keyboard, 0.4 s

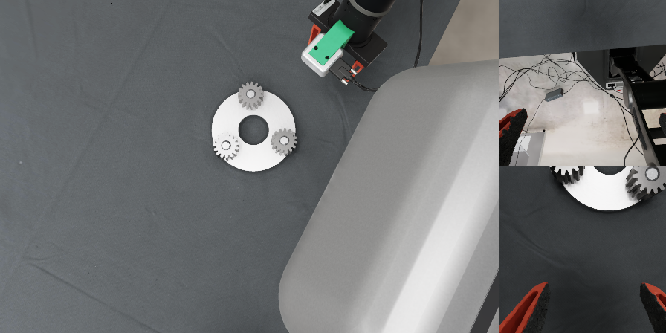R 125 825 291, -24 94 -25, -74 -1 68, 65. L -8 743 -197, 26 96 -14, 55 -3 83, 97. Camera 924, 0 99 15, 100 0 0

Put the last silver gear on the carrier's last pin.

esc
